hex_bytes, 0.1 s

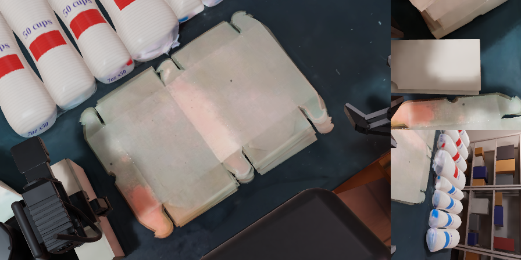R 282 899 277, -70 30 65, 68 -1 73, 107. L -196 958 41, 0 100 1, 88 0 47, 74. Camera 1074, 0 98 20, 100 0 0

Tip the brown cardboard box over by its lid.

80080080080080080000080680381B8047F38024FE
